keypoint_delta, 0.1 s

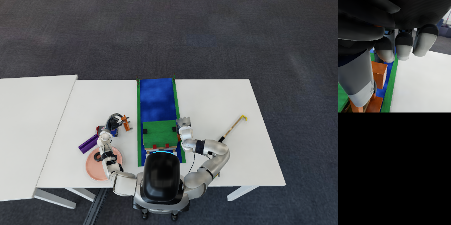R 76 981 488, 1 100 -1, 10 -1 -100, 28, tips -12 -78 125, -13 -118 124, -1 -83 78, 13 -85 73, 29 -88 66. L -237 1013 561, 90 7 44, -44 -5 90, 17, tips 22 77 131, 19 106 131, 19 80 82, 32 83 74, 44 86 63. Camera 1119, 2 86 51, 100 -2 0

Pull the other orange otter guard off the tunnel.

R500500500503500472497500528t502495498i501505499 L500500500507501485493499515t500499500
